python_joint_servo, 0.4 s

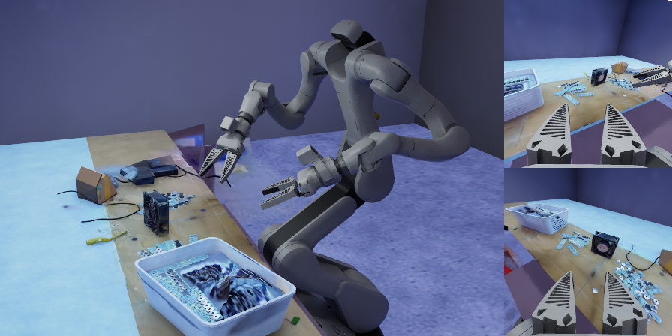R joints -73 -31 -11 -147 36 -79 -2, 483 -49 138, 63 44 -63, 62 -78 8, 78. L joints 122 15 -33 -152 -24 40 -30, 398 246 159, 81 -37 -45, -40 -92 4, 89. Camera 969 1685 823, -32 -88 -34, -94 34 0
right.servo_j([-1.275, -0.545, -0.187, -2.573, 0.631, -1.381, -0.030])
right.gripper.move(0.078)
left.servo_j([2.125, 0.267, -0.574, -2.647, -0.418, 0.693, -0.529])
left.gripper.move(0.089)

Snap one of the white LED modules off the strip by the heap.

right.servo_j([-0.596, -0.658, -0.744, -2.058, 0.824, -1.247, 0.064])
right.gripper.move(0.061)
left.servo_j([2.019, 0.482, -0.582, -2.502, -0.385, 0.652, -0.669])
left.gripper.move(0.077)
